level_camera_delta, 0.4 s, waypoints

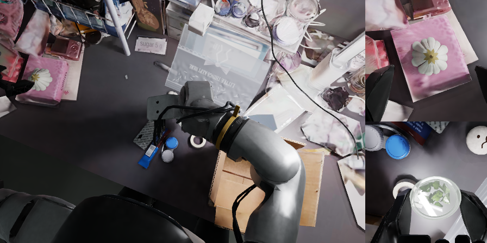R 12 658 183, -7 100 3, -1 -3 100, 44. L -378 614 273, 30 79 53, 88 -1 -47, 76. Camera 727, 0 97 26, 100 0 0

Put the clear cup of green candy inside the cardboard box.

R528354493525464512488 L500500500500500500501
